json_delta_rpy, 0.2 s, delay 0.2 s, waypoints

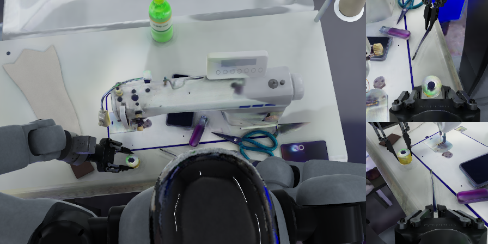R 184 -16 37, 32 59 -74, 81 -57 -11, 9. L 210 155 38, -9 -61 -79, -98 18 -2, 37. Camera -5 31 1259, 25 -3 -97, -10 -99 0

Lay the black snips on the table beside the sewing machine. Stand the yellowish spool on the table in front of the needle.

{"right": {"position": {"x": 0.8, "y": -1.0, "z": -8.8}, "rotation": {"roll": 0.0, "pitch": 0.1, "yaw": -0.2}, "grip": 0.00}, "left": {"position": {"x": -0.1, "y": -0.9, "z": -8.4}, "rotation": {"roll": -0.1, "pitch": 0.1, "yaw": 0.0}, "grip": 0.00}}
